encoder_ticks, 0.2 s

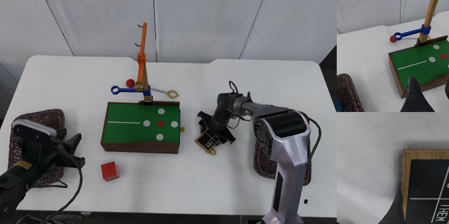R joints 14 125 -73 7 47 54, 343 -192 17, -13 12 -98, -71 -70 1, 70. L joints -16 34 -30 -5 32 5, 220 232 320, 80 -27 -53, -32 -95 0, 35. Camera -20 -15 884, 48 -1 -88, -1 -100 1
2205,3471,1216,2130,2581,2666,70,1860,2437,1703,1996,2409,2109,35

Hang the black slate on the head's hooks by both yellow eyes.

2212,3471,1214,2137,2584,2662,95,1860,2437,1703,1996,2409,2109,36
